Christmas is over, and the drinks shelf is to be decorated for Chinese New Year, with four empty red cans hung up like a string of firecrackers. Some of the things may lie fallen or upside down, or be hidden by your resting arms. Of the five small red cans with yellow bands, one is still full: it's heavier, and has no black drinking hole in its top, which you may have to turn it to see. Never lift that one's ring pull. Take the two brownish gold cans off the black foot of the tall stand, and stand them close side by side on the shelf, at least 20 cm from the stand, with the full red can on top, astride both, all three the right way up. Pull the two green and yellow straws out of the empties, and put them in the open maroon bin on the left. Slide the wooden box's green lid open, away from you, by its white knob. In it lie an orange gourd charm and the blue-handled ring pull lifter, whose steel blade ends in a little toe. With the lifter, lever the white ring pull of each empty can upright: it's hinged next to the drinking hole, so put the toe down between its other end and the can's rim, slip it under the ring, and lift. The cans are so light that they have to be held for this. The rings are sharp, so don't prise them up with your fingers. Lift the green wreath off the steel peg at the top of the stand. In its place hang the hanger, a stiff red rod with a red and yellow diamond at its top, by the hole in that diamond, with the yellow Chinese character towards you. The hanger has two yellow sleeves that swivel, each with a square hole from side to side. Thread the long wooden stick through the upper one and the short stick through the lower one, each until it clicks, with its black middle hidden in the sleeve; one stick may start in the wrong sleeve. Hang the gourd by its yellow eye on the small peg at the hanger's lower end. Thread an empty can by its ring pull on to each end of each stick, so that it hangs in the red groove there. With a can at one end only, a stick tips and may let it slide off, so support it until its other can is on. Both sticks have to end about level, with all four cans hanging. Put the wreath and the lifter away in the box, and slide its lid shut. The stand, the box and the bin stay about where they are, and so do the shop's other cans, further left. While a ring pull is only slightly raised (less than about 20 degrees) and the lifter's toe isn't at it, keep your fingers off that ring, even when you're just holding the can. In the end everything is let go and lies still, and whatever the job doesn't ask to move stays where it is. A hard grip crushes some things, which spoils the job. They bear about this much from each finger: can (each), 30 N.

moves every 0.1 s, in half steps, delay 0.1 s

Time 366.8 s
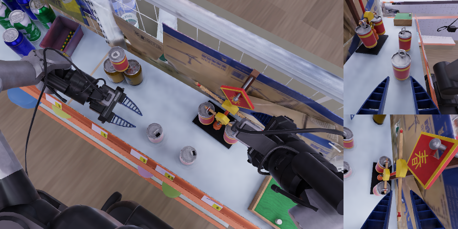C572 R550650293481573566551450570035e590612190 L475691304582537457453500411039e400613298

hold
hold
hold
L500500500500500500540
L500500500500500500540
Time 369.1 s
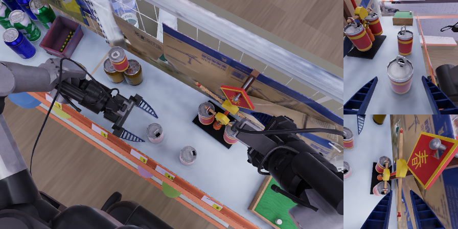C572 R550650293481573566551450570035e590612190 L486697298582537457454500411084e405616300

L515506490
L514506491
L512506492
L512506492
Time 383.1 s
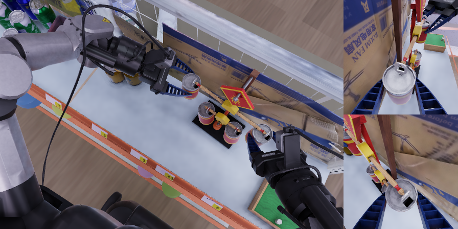C572 R560664288485562577598499519052e591643177 L518663322589538473470500404052e424598298

R493500503 L506498495
R493500503 L506500495
R494500505 L506500495
R492500506 L507500492
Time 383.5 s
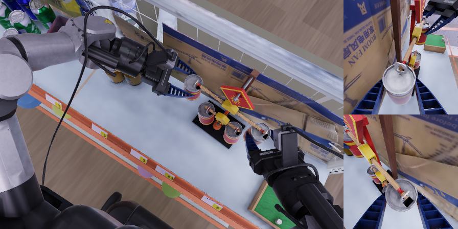C572 R559664289485562577598499519052e591643178 L520663321589538473470500404052e424598298

R493500503 L505498493
R493500503 L506498495
R494500505 L508498494
R495502504 L506500495
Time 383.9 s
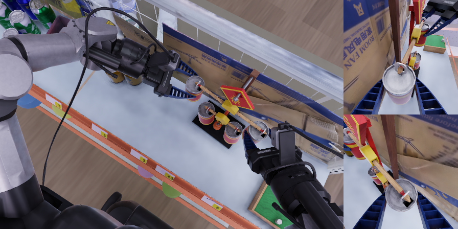C572 R558664290485562577598499519052e591643180 L521663320589538473470500404052e425597298

R498502501 L503498496
hold
R502502499496500497490 L504502498496500495490
R504504498494500492490 L503504496494500492490
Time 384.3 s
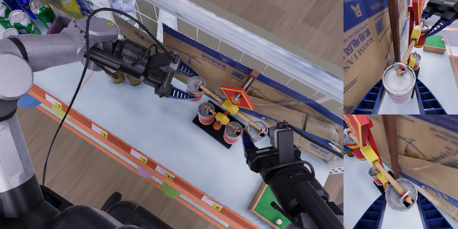C572 R557664290486562577598499519052e591643181 L521662320589536472470500405052e425598299

R504502498493500490490 L503508496491500491490
R504502498494500492490 L502504499492500493490
R505502497494500492490 L503506501494500492490
R507504497491500491490 L504504498493500490490
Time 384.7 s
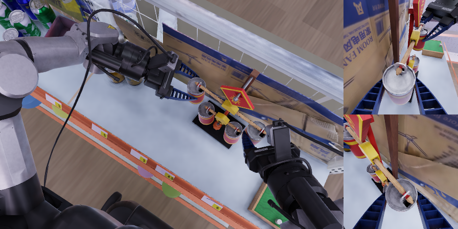C572 R558665290489567574598494520052e591641184 L522663319591529470470497405052e425602300

R505502497491500491490 L503508496491498491490
R504500498495500494490 L503506496492498493490
L501502497
hold
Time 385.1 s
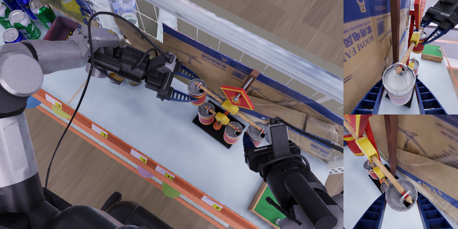C572 R559665289492570571598491520052e591639186 L522664318592524470470494405052e425605302

hold
hold
R500502500499500498535 L501500502500500500534
R500500500499500498535 L501500502500500500534
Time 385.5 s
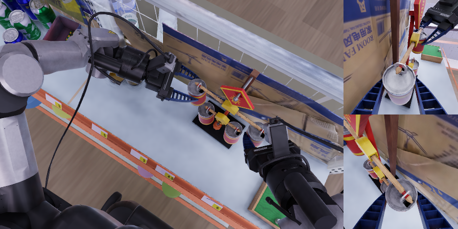C572 R559665289492570571597490520061e591639186 L522664319592524470470494405060e425605302

R500500500500500500524 L500502500500500500524
R500500500500500500506 L500502500500500500505
hold
hold
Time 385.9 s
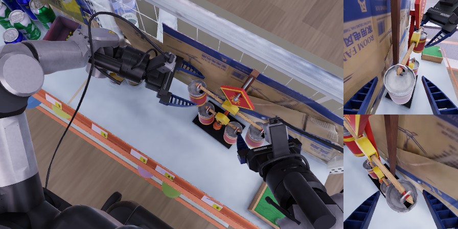C572 R559665289493570571597490520085e591639186 L522664319592524470470494405084e425605302

hold
R500492491 L488496503
R501484484 L477494507
R504478480 L470492512
R506480479 L474492510
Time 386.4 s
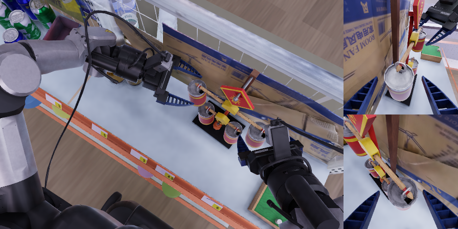C572 R559663287492570571597490520085e592637185 L519663320592523469470494405084e423605301

R504482480 L476494510
R505484482 L478494509
R504486485 L479494508
R503486488 L483494506
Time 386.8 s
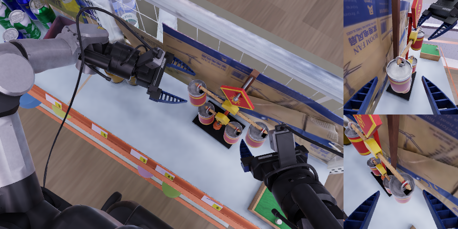C572 R559659283492570571598490520085e592635182 L515662321592523469470494405084e421604301

R503488488 L484496508
R503488488 L484496508
R503490488 L486496507
R502492490 L487496504
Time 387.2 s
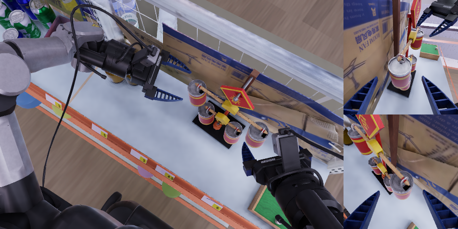C572 R559657281492570571597490520085e592633180 L512662322592523469470494405084e419604301

R502492490 L488496503
R500494491 L489498505
R501494493 L491498504
R501494493 L491498504
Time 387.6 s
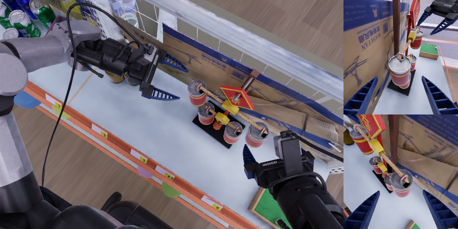C572 R559656280492570571597490520085e592632179 L510661323592523469470494405084e418604300

R503494492 L490498503
R501496493 L491498504
R502496495 L491498504
R502496495 L491498504
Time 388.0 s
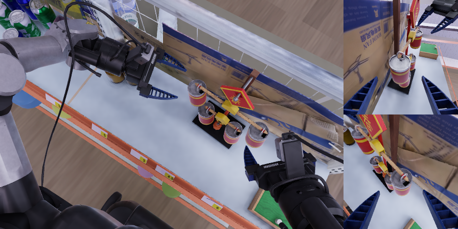C572 R560655279492570571597490520085e592632178 L509661323592523469470494405084e417604300

R502494495 L490498503
R501494493 L491498504
R501494493 L493498503
R501496493 L491498504
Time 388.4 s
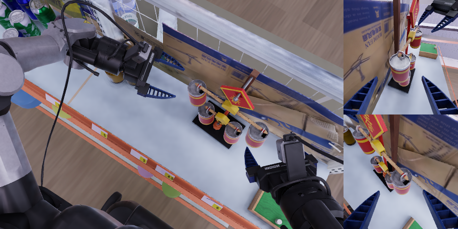C572 R560653278492570571597490520085e593631177 L507660324592523469470494405084e416604300

R501496493 L490498503
R502496495 L493498503
R503498496
hold
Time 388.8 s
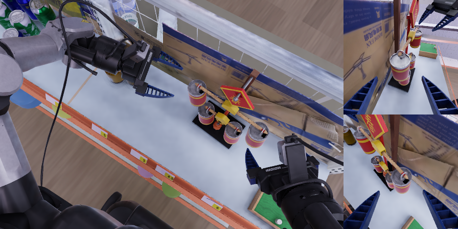C572 R560653277492570571597490520085e593630176 L506660324592523470470494405084e416604300

hold
hold
hold
hold
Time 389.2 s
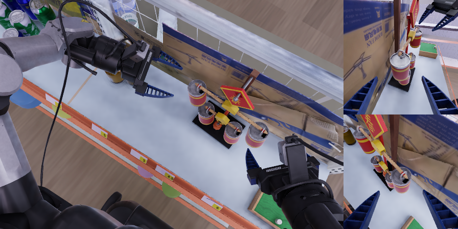C572 R560653277493570571597490520085e593630176 L506660324592523470470494405084e416604300

hold
hold
hold
hold
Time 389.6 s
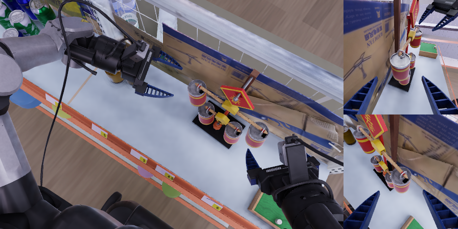C572 R560653277493570571597490520085e593630176 L506660324592524470470494405084e416604300

hold
hold
hold
hold
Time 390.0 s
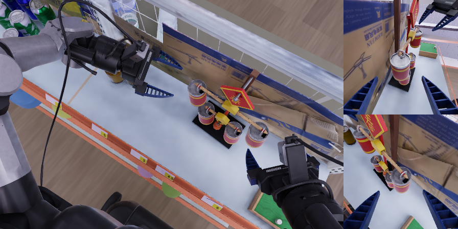C572 R560653277493570571597490520085e593630176 L506660324592524470470494405084e416604300

done
